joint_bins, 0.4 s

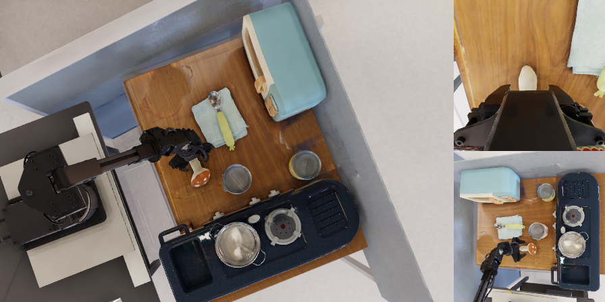R joints 5 14 33 -18 44 -78, 281 -8 38, 3 -22 -98, 99 10 1, 46. Camera 329 -81 1008, 3 7 -100, 94 -35 1

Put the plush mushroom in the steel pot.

128 139 130 123 117 132 1
